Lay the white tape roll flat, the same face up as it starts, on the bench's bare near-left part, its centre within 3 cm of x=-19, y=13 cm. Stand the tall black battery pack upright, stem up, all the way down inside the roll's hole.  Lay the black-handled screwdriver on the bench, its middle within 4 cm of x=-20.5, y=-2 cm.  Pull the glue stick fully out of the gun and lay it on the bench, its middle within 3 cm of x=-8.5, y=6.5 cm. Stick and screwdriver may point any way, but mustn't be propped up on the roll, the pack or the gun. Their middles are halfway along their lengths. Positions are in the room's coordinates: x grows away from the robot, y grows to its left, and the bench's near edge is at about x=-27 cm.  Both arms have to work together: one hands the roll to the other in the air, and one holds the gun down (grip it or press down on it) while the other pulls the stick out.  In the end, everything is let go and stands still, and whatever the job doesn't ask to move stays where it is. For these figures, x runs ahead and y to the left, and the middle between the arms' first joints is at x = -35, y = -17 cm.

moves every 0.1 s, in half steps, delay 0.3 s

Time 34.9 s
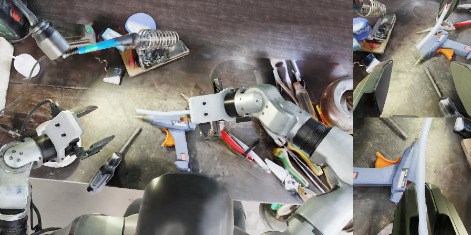C580 R504704287429570501487485598009e569656256 L464687280574548547554499416063e428679216

R379504533526504497492 L379466479493462511510
R391508532524504497492 L395472481493468509507
R415526529518504498492 L436484489495480507500e500462484
R432542527516504498492e423536490 L467494493496488502500e500470484
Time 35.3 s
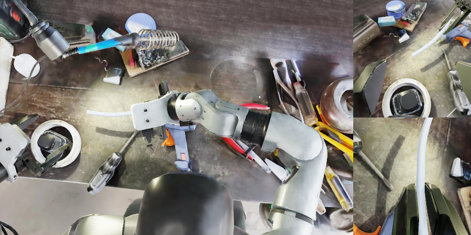C580 R478706288428569507484474595009e551662265 L442679275558554561573499432076e428672208

R454548525512504499492 L490498497
R466548518508502499492
R478534516508500499492 L496502498
R483532510506498497492 L496504496
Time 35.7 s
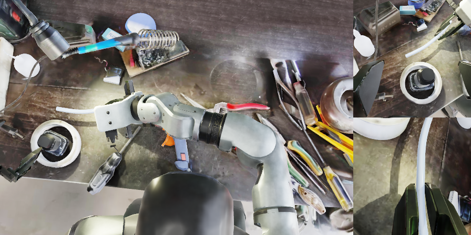C580 R462712291428569513485467593009e535666266 L432676273549557566580500440081e428667206

R491518507506498497514 L496502498
R496510502504498498512 Le501488494
R500504498504496498510 Le501488494
R498502496
